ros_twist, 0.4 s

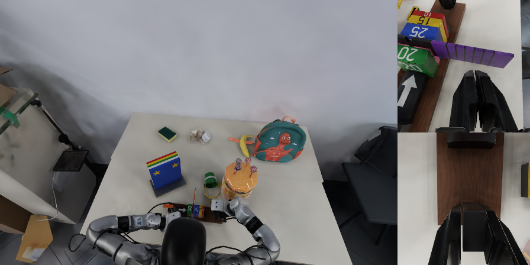R 256 -137 27, 1 42 -91, 100 -3 -1, 14. L 182 26 61, 13 -80 -58, -99 -16 1, 0. Camera -78 -38 1030, 64 3 -77, 8 -100 3

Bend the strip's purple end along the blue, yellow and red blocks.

right_twist: {linear: {x: 0.000, y: 0.000, z: 0.000}, angular: {x: 0.00, y: 0.00, z: 0.00}}
right_gripper: {position: 0.000}
left_twist: {linear: {x: 0.001, y: -0.091, z: 0.001}, angular: {x: 0.00, y: 0.01, z: 0.27}}
left_gripper: {position: 0.000}
